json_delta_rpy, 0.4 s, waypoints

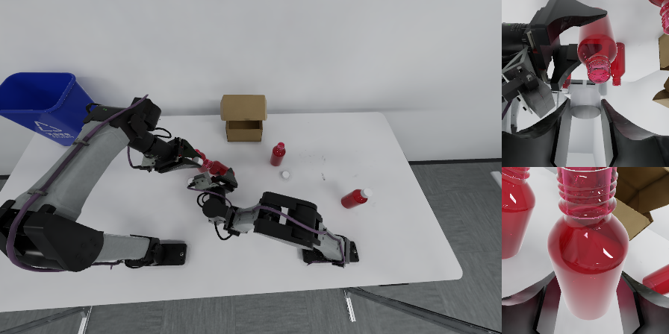R 288 85 94, 100 6 0, 5 -86 51, 57. L 270 159 218, 0 -50 -87, 100 6 -4, 31. Camera -1 1 728, 44 -3 -90, -1 -100 3

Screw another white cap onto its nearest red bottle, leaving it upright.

{"right": {"position": {"x": -1.1, "y": 2.7, "z": 2.7}, "rotation": {"roll": 1.0, "pitch": -0.4, "yaw": 0.4}, "grip": 0.59}, "left": {"position": {"x": 8.2, "y": -3.0, "z": -2.0}, "rotation": {"roll": 0.9, "pitch": -0.4, "yaw": -0.2}, "grip": 0.30}}
